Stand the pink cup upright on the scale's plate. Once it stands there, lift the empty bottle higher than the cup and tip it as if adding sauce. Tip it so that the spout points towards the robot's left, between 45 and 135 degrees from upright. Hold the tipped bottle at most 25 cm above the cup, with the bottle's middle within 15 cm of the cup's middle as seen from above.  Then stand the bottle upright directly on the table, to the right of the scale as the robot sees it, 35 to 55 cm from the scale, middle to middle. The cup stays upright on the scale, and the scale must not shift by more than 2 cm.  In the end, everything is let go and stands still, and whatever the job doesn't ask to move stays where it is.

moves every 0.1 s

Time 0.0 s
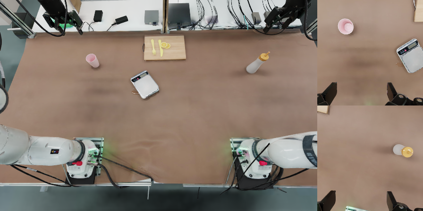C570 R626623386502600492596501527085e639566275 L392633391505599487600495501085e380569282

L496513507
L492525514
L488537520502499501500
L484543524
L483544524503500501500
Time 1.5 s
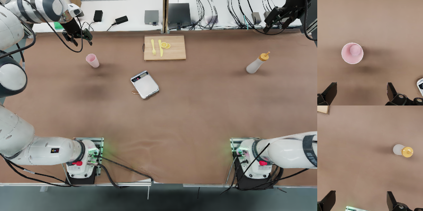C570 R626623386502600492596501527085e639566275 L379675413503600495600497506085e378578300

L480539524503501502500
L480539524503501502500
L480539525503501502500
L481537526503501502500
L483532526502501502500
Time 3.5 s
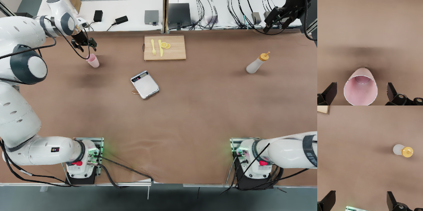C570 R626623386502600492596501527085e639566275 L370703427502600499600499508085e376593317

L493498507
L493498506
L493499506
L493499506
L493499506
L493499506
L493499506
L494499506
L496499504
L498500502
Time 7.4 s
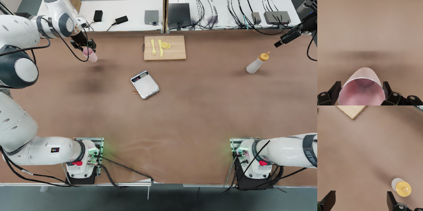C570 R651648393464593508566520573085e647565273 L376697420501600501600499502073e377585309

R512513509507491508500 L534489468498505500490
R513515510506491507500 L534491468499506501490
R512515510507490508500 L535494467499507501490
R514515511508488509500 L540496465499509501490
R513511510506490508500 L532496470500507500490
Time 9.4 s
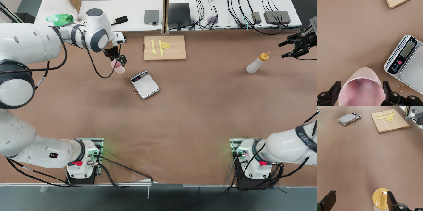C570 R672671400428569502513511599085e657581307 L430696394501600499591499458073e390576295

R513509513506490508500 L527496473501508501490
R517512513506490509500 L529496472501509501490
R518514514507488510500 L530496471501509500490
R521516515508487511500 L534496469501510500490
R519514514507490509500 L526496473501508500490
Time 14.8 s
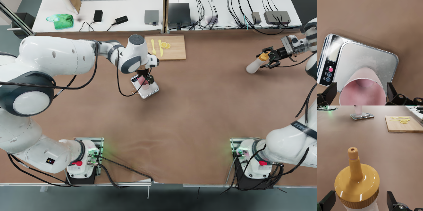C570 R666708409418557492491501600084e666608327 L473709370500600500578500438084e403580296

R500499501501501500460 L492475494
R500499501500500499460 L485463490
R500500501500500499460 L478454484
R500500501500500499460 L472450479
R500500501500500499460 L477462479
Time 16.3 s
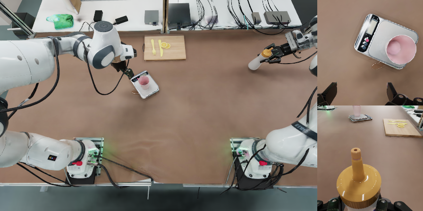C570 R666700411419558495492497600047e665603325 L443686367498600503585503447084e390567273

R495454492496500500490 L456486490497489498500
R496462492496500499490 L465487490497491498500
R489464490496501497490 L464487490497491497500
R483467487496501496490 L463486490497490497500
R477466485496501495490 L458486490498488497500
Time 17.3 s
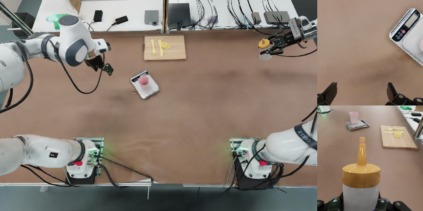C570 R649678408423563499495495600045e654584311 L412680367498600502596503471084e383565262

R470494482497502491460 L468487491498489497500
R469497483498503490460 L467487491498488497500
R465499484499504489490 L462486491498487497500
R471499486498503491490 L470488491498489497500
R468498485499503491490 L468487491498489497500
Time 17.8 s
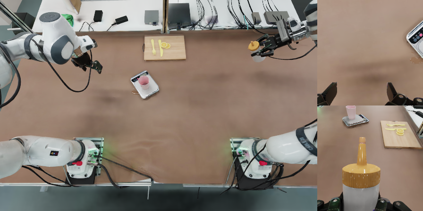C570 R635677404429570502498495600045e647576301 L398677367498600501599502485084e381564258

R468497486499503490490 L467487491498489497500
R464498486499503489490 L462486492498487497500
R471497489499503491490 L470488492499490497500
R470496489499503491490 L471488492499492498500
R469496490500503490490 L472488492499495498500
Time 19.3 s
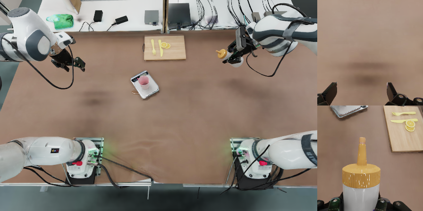C570 R593678392453588511505490599045e637567279 L378672365499600500600501502084e379564253

R469493496501503492490 L499496498
R468494497502504491490 L500497499
R463494497502504490490 L500497499
R469494498501504492490 L500497499
R467493498501504492490 L500497499
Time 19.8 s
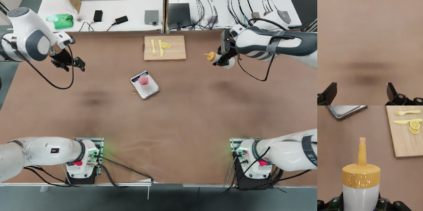C570 R579679389462591514507487599045e634566277 L378672365499600500600501502084e379564253

R467493499502504491490 L500497499
R462494499502505491490 L500497499
R468494501502504493490 L500497500
R465495502502504493490 L500498500
R464495504502504492490
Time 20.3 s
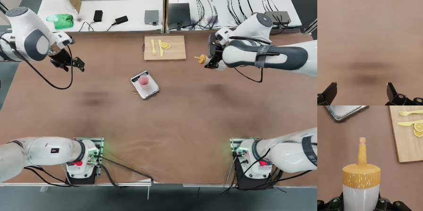C570 R567678384471594517508485598045e632566276 L377671365499600500600501501084e379564252

R458496505502505491490
R463496508502504493490
R460499509501504493490
R459501511501504492490 L502499501
R455502511501505490490 L502499501
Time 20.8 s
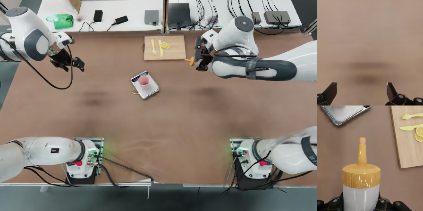C570 R552676380481596522510480597045e628567277 L377671364499600500600501501084e379564252

R462502511500505492490 L502499501
R460502511500505492490 L502500501
R460502512500505491490 L502500501
R456501511501506489490 L502500501
R462501512501505491490 L502500501
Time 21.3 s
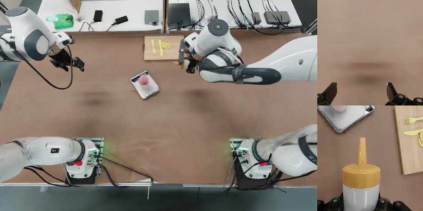C570 R538677376490597523510478597045e622569282 L377671364499600500600501501084e379564252

R459501512501506491490 L502500501
R459501513502506490490 L502500501
R455501512503506489490 L502500501
R462501514502506491490
R459502513502506492490
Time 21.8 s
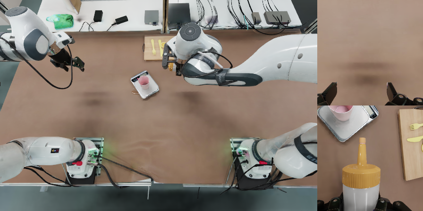C570 R524677372500597524511476596045e613574287 L378671365500600500600500501084e379564252

R459502515503506491490
R455501514503507490490
R462502514503506492490
R459502514503506493490
R459503515503506493490
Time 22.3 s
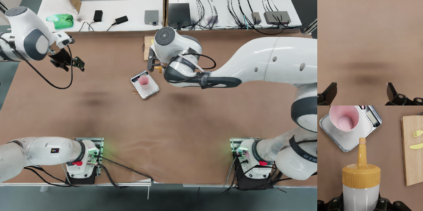C570 R510677369508596525511474596045e602581291 L378671365500600500600500501084e379564252

R459502514503506493490
R462502515504506494490
R466502515504505495490
R473502516503505496490
R478502517503505497490
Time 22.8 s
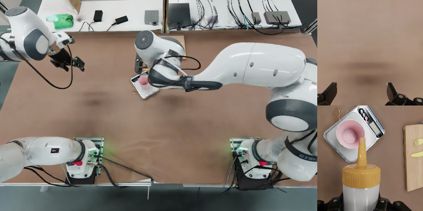C570 R497677367512596526510473596045e592589294 L378671365500600500600500501084e379564252

R483501518503505497490
R486501518503505498490
R489501517503505497490
R490502516503505497490
R490502515503505497490
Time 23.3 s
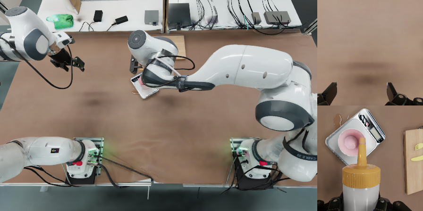C570 R492677367513596526510473596045e588594295 L378671365500600500600500501084e379564252

R490502515503505498490
R493502516504505498490
R497502516504505498490
R500502516503505497490
R502502516503505497490
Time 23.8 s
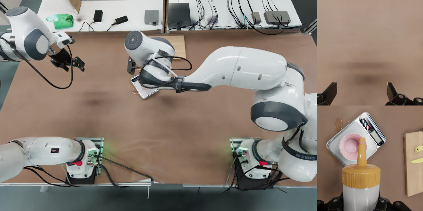C570 R489677367513596526511473596045e586596295 L378671365500600500600500501084e379564252

R502502516503505497490
R501502516503505498490
R501502516503505498490
R502502516503505498490
R502502516503505498490
R502503516503505498490
R502503516503505498490
R502503516503505498490
R502503516503505498490
R502503516503505498490
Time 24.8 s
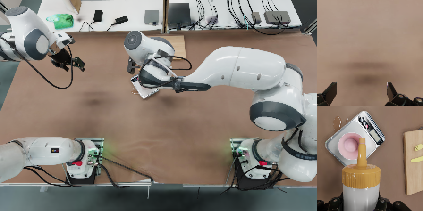C570 R490677367515595526512472595045e586597295 L378671365500600500600500501084e379564252

R500501514503504498490
R497498512502503500490
R496494509
R496490506
R497489505
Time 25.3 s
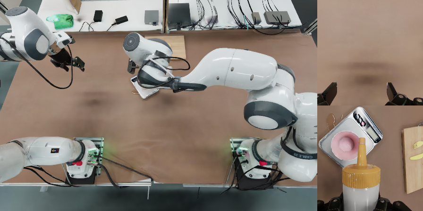C570 R490680370517595527514471595045e584600297 L378671365500600500600500501084e379564252

R498489504
R498489504
R498490504
R498490504
R498490504
R498490504
R498490504
R499492503
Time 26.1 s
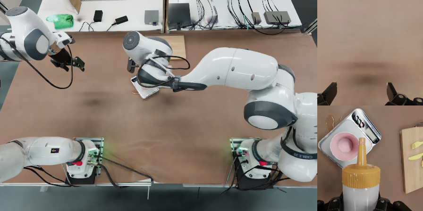C570 R490678370516595528514470594045e584600297 L378671365500600500600500501084e379564252

R499494502
R500497500
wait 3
R514500500500498502490
R527501501499497505490
R539501500497495511490
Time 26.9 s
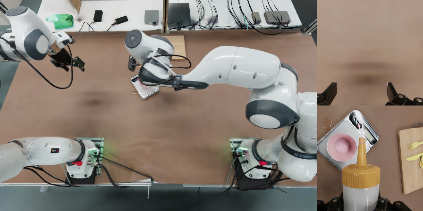C570 R491678373513595528515470594045e587597297 L378671365500600500600500501084e379564252

R549500497495492517490
R554497490493490521490
R557497484492489523490
R557497481493489524490
R555498481493489524490
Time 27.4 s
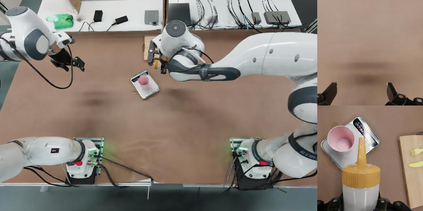C570 R504679376484597520511481598045e606581296 L378671365500600500600500501084e379564252

R554499482494489524490
R553499486495489525490
R552498490496490525490
R552497493498492524490
R552497496498493523490
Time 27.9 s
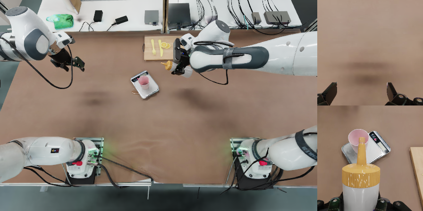C570 R518679373450587504500495600045e621573291 L378671365500600500600500501084e379564252

R551497497499493523490
R550497497498493523490
R549497497497493523490
R547497497497493523490
R546496498497493524490
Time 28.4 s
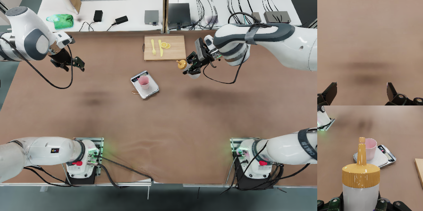C570 R533679373426567490488501599045e629571291 L378671365500600500600500501084e379564252

R545497499497494524490
R543498501497494525490
R541501503496494525490
R539503505496494526490
R536506508495495527490
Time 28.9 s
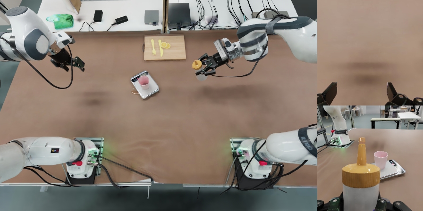C570 R550678370413541474474504596045e637574298 L378671365500600500600500501084e379564252

R534508512495495528490
R532513513495495528490
R531519513495494528490
R529531511496494524490
R526540510497495521490
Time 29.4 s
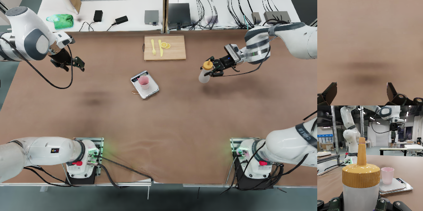C570 R562683372407509464464503593045e647588316 L378671365500600500600500501084e379564252

R520539510498496517490
R513542508500498511490
R508544507501500507490
R505534505502501503490
R503529504502501502490
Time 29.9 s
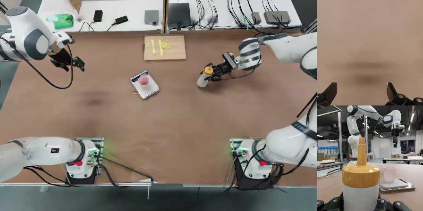C570 R566698373408496461461502592045e653605329 L378671365500600500600500501084e379564252

R503527503e508520510
R503523502503501500490e508517507
R502521503503501500490
R501515503503502500490
R501510504503503500490
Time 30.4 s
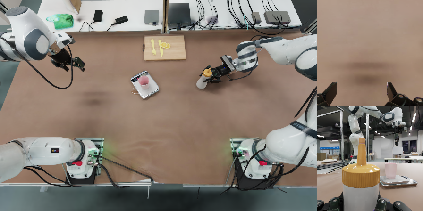C570 R566703373409496459459502591045e654611332 L378671365500600500600500501084e379564252

R501507503503503500540
R501505503503503500540
R501505502503503500540
R502506502503503500532
R502506502503503500520
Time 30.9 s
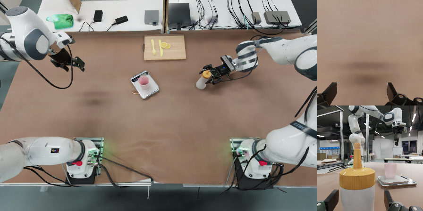C570 R566704374409496459459501591081e654611332 L378671365500600500600500501084e379564252

R502506502502503500508
R502506501502503500500
R501506501502503500500
R501506501502503500500
R501506501502502500500
R501506501502503500500
R501506501502503500500
R502506501502503500500
R514503506502503500500
R526500511502503500500
R538496516502502500500
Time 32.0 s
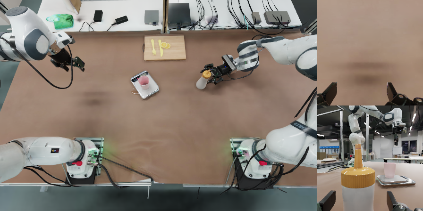C570 R569703375409497460460500591085e655611332 L378671365500600500600500501084e379564252

R543493517e525502494
R541493517e524503495
R532495514
R524496511
R517498508
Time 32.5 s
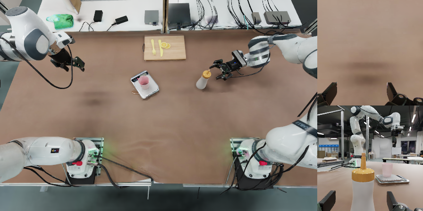C570 R583700381408497460460498592085e662611330 L378671365500600500600500501084e379564252

R513499507
R512500506
R511500505
R511500505
R511500505
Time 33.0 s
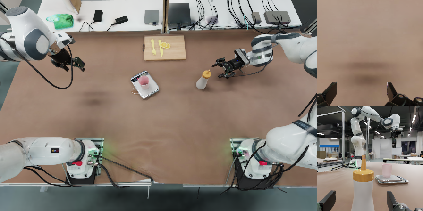C570 R587698382408497460460498592085e664612330 L378671365500600500600500501084e379564252

R511501505e512504497
R511501504e512504497
R508501504
R505501503
R502502502
